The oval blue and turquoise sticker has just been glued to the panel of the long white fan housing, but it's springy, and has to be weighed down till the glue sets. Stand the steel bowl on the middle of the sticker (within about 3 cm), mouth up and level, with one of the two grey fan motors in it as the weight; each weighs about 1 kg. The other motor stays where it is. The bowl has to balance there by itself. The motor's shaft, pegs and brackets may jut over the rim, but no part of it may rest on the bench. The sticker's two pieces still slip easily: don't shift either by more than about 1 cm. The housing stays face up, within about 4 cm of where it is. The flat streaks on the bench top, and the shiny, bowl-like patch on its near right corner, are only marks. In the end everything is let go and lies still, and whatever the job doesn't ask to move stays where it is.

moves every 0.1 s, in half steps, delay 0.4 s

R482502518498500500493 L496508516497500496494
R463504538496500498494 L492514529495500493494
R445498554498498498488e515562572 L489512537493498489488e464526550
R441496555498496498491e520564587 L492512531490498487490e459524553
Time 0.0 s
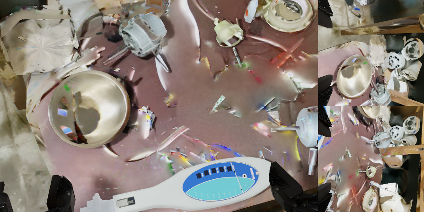C571 R560694301465556575590499543083e610626179 L447696289491560580599499512083e469646159

R441500555496494498494 L488510531490498487493
R461500536 L489504523495498491500
R461498538494498497493 L491504521493498491493e475510537
R455508543491498495494e485552591 L496512520490498487494e470512549
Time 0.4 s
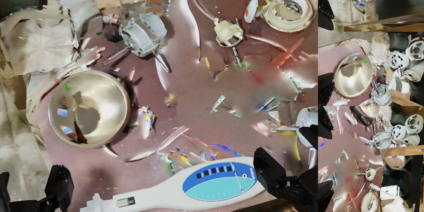C571 R553695308466559573590499543074e610635187 L447699294495564577599493512075e466650165

R441498557492496497495e479556610 L488510529490500487495
R463500542495496495500 L489506521493500491500
R459498541493496495493 L491504523493498491493
R452504547487496492493 L497512524490498487493
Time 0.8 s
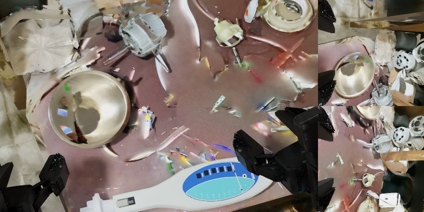C571 R545697315466564569589499545068e608645200 L446701298500569572598486514068e461653174

R441500557487494494494 L494512530490498485494e471504559
R458496543492496497500e469514587 L493506521493498489500e465498536
R461500542493496495493e472506585 L492508517491498491493
R460510548489496491494 L495514522490498487494
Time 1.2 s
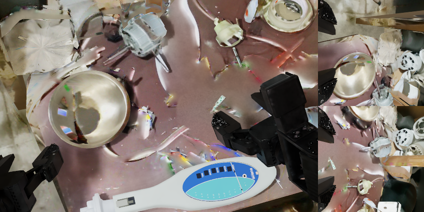C571 R536698323467570564588498548062e603653217 L445704302505574567597479516062e458655184

R443506556487494492495 L494512530490498485495
R457502539491496495500 L495508522493498489500e468492534
R461508540491498495493 L500508520493498489493e464490532
R457520543489496495493e474480581 L498518518488500486493
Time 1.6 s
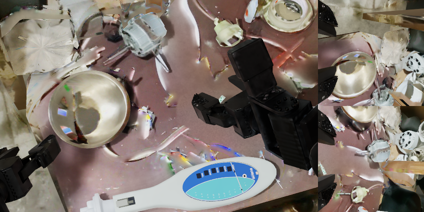C571 R529698331468575558586498550057e595656234 L444706305510577563595473518057e454655192

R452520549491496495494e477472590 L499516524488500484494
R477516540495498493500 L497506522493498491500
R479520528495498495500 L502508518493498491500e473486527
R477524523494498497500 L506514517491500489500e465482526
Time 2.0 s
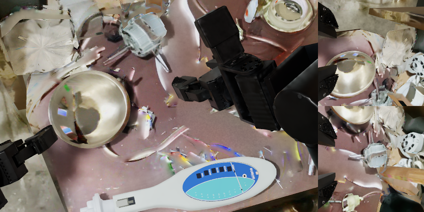C571 R518701340469581550585500553049e583655251 L444709309518580557591465522050e449654201

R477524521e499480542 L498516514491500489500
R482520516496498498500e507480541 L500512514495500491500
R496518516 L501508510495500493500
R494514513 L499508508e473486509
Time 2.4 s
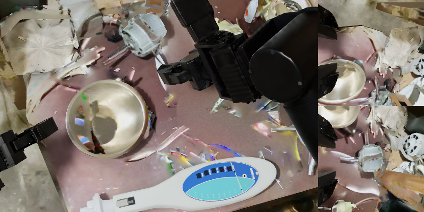C571 R513705347471584545584499555045e579651263 L445712313524582552588459525046e446653209

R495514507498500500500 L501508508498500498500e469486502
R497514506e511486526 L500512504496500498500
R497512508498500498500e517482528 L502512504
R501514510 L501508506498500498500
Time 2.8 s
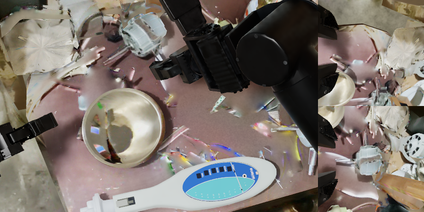C571 R509708350472586543583500555045e580648269 L445714315529583549585455527046e442650214

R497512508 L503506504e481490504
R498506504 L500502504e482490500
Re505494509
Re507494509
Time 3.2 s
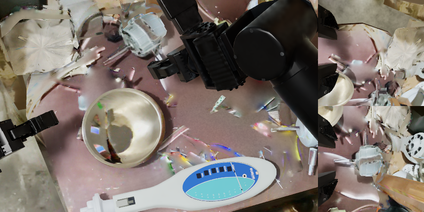C571 R508711351472586542583500555045e581646272 L445716316530583547584454528046e439649215

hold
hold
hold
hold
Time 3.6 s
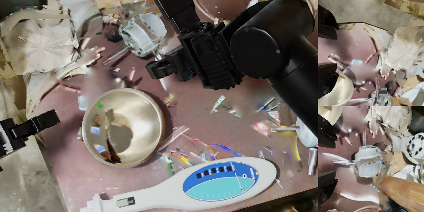C571 R508712352472586542583500556045e581645274 L445717317531583547584453528046e437647215

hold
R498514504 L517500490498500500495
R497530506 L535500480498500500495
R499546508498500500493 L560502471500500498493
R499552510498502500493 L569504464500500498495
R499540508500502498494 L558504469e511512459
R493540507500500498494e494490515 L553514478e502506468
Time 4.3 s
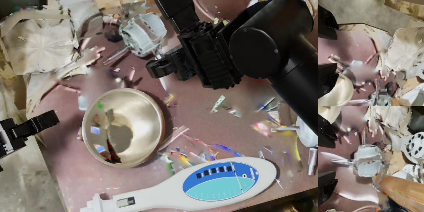C571 R507713353472586542583500555045e581645275 L446716316530583546584454529044e437648214

R491538511e490486519 L546524483
R499536512 L550526486
R499530510 L534524500500500498494
R491522507 L519526506500500498494
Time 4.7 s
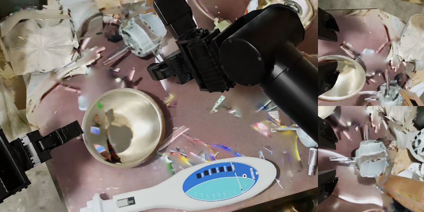C571 R507722355473586542584500555038e580644276 L458717311530583547584453529038e443652208

R495518507 L513526508500500500495
R495514505 L511518509
R496512503e496490514 L511512509e493496509
R496510503e498488514 L509510509e491496509
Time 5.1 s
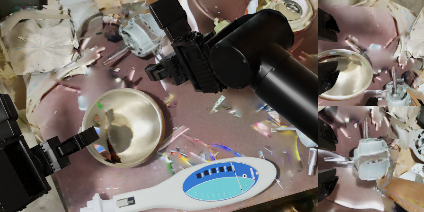C571 R506728357473586542584500555035e578642278 L464721310530583547584453529037e445653205

R501510506 L505512505
R501510506 L505514505
R498510504 L505514507
R496506503 L505508507
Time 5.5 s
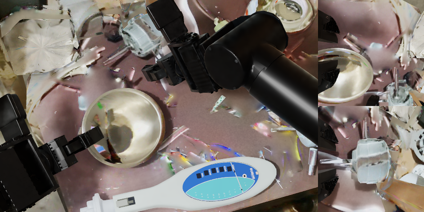C571 R504731358472586542584500555035e575641280 L466725312530583547583453529033e445653207

R498504500500500500465 L505502505500502500468
R498502500500500500465 L504500502500500500468
R498500500500500500474 L504500500500500500476
R498500498500500500493 L504500498500500498491
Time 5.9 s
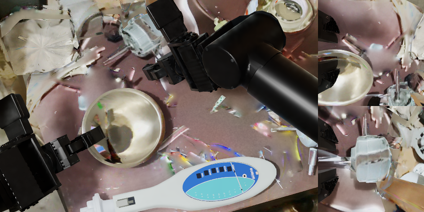C571 R505733359473587542584499555035e574639281 L467728313530583547584454529033e444652208

R498500498500500500493 L502500498500500498491
R500500500500500500493 L502500500500500500491
hold
hold
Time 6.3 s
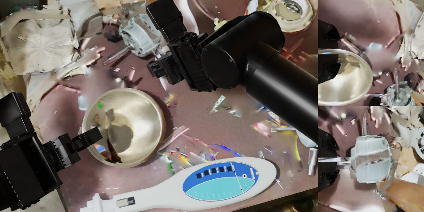C571 R504733359473587542584499555008e574639281 L467728313530583547584454529010e444652209

hold
hold
R505498493
R508498487
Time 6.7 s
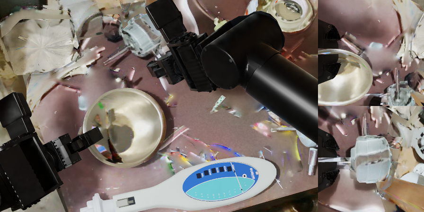C571 R504733359473587542584499555008e574639281 L467728313530583547584453529010e445652209

R514498482500496502493
R519498478500492502493
R527498479500482500493
R531500478500474500493
R536500482500468500493 L499478490
R540500487500466498493 L498456480e487498476
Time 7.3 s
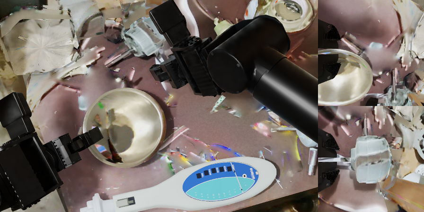C571 R506733357472586542583500556008e578641280 L467728313530583547584453529010e445652209

R539500491500468498493 L501440472e488498466
R535502494500472498493 L498440464
R533502496500476498493 L502440464
R531502498500476498493 L513452455
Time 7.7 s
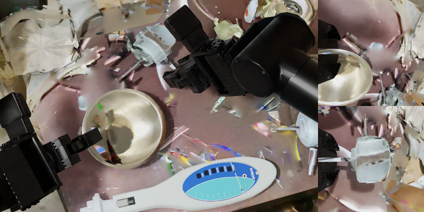C571 R512733353465586537573501568008e588640280 L467727312530584546584454529010e445652208

R530500500500476498493 L527464447
R530502502500478498493 L535474440498500500491
R528502503500482500493 L552486452500500502491
R528502503500484500493 L567494464
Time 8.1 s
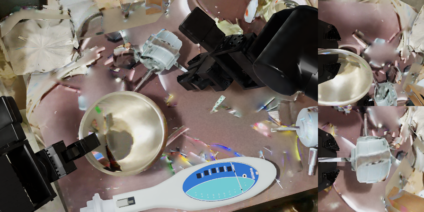C571 R519733352458586528556500583008e596636283 L468713305530583547584454529010e444653200

R528502505500484498493 L577500467e526504467
R522502505500490498493 L551500478e504498480
R518502504500494498493 L551502482498502500491
R520504504500492498493 L560502485
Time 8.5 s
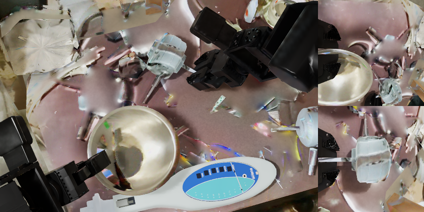C571 R522732351454586522544500590008e600633285 L473709297528584547585455529010e448654192

R521504507500490498493 L583498482500502500491
R517504506 L556498487
R514504504 L556498489e503500492
R512504503 L562500489e503500494
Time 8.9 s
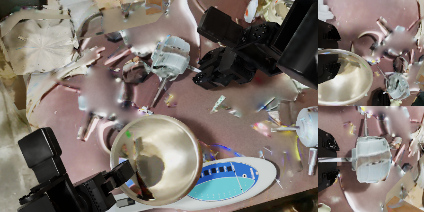C571 R525732351452586517535500594008e601631286 L486709292527584546585456529010e452654186

R512504503 L575502481
R512504503 L550502486500502500491
R512504503 L541500491
R512504503 L537502492e494500503
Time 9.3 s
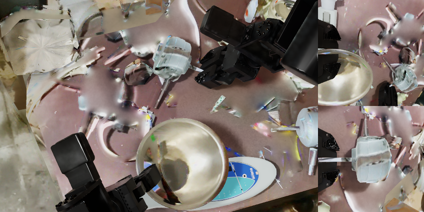C571 R526732352451586515531501595008e601630286 L498709290527584547585457529010e458655185

R510504501 L543502491e489500505
R510504503 L533504490
R506504501 L525502495
R506502501 L519506496
